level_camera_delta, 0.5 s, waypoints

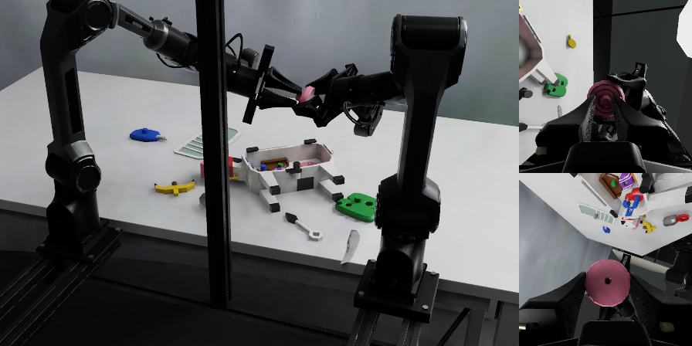R 90 522 1229, -76 37 54, -44 33 -83, 57. L 62 518 1240, 96 28 -9, 27 -96 -6, 23. Camera 740, 0 49 87, 100 0 0

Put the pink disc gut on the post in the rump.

R500500499500500499459 L504499498501501499501
